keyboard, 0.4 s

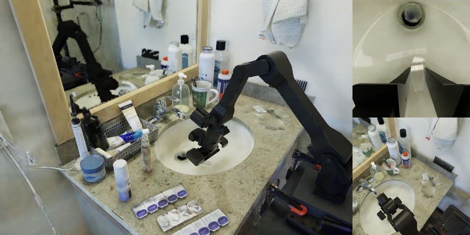R 103 632 738, -18 96 20, 73 0 68, 20. Camera 524, -1 51 86, 100 1 0

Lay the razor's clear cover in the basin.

> f14 z14
